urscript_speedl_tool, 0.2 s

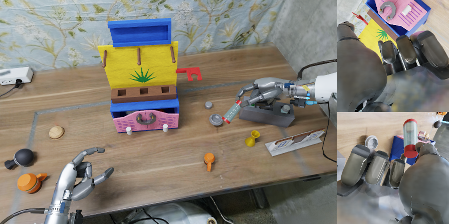R 245 585 450, -78 45 -44, 10 -60 -80, 24, tips -51 -143 235, -51 -179 236, -22 -139 139, -2 -145 134, 13 -153 127. L -184 608 248, 85 20 49, -51 3 86, 57, tips -58 137 219, -59 208 220, -21 150 135, -3 156 126, 14 163 110. Camera 793, 0 82 58, 100 0 0

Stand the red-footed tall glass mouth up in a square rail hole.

speedl(in_tool([-0.065, 0.055, 0.120, -0.43, -0.47, 0.23]), a=5) # right
rq_move(255) # right
set_thumb([0.000, 0.000, 0.000]) # right
set_index([0.000, 0.000, 0.000]) # right
set_middle([0.000, 0.000, 0.000]) # right
set_ring([0.000, 0.000, 0.000]) # right
set_little([0.000, 0.000, 0.000]) # right
speedl(in_tool([-0.050, -0.013, 0.032, -0.02, -0.25, -0.02]), a=5) # left
rq_move(95) # left
set_thumb([0.000, 0.000, 0.000]) # left
set_index([0.000, 0.000, 0.000]) # left
set_middle([0.000, 0.000, 0.000]) # left
set_ring([0.000, 0.000, 0.000]) # left
set_little([0.000, 0.000, 0.000]) # left
